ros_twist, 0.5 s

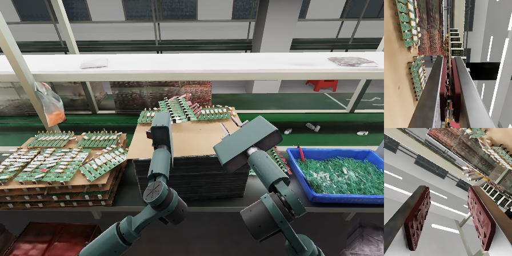R 622 -106 417, 97 23 -4, -22 82 -53, 29. L 676 89 390, 100 3 0, 0 0 100, 2. Base. Camera 157 1 715, 83 1 -56, 0 -100 -1

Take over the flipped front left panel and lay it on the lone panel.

right_twist: {linear: {x: 0.035, y: 0.166, z: -0.022}, angular: {x: -1.51, y: -0.47, z: 0.15}}
right_gripper: {position: 0.029}
left_twist: {linear: {x: 0.000, y: 0.000, z: 0.000}, angular: {x: 0.00, y: 0.00, z: 0.00}}
left_gripper: {position: 0.000}
cmd_vel: {linear: {x: 0.000, y: 0.000}, angular: {z: 0.000}}
